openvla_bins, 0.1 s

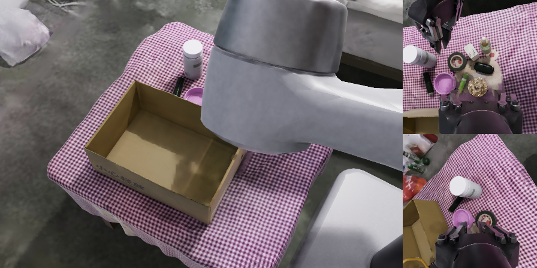R 66 -180 988, -53 53 67, 73 -13 67, 23. L 82 -72 929, -6 25 97, 83 55 -9, 69. Camera 869, 0 -51 -86

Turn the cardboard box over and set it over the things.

125 133 128 120 131 132 64 122 128 118 132 130 127 202
